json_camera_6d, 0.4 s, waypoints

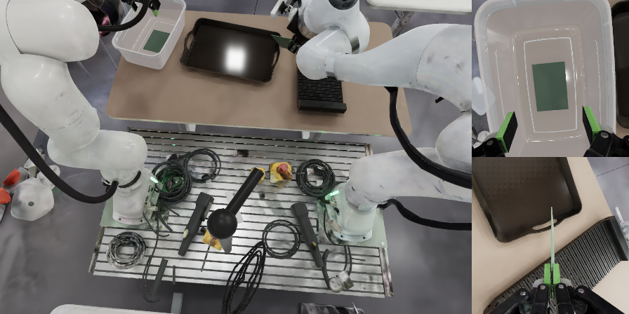R 201 -402 912, -10 -14 98, 51 -86 -7, 2. L -348 -568 1029, 7 12 99, 96 26 -10, 84. Camera 904, 2 -38 -93
{"right": {"position": [0.201, -0.402, 0.912], "rotation": [-0.853, -0.496, -0.161, 0.511, -0.856, -0.071], "gripper": 0.002}, "left": {"position": [-0.348, -0.568, 1.029], "rotation": [0.273, -0.957, 0.099, 0.959, 0.263, -0.103], "gripper": 0.084}}

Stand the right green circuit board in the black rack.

{"right": {"position": [0.315, -0.400, 0.920], "rotation": [-0.797, -0.386, -0.465, 0.324, -0.922, 0.210], "gripper": 0.000}, "left": {"position": [-0.349, -0.567, 1.032], "rotation": [0.272, -0.957, 0.099, 0.960, 0.263, -0.098], "gripper": 0.084}}
